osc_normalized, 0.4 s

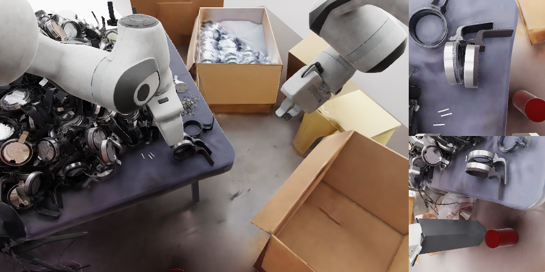R 483 -215 222, -35 64 -68, 46 -52 -72, 45. L 469 92 184, 0 -1 -100, -86 -50 0, 45. Camera 32 -32 696, 62 2 -78, 2 -100 -1

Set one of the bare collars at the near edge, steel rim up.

[0.135, 0.078, -0.069, 0.190, 0.026, 0.125, -0.15, 0.004, -0.004, -0.007, -0.001, 0.002, 0.002, -0.14]
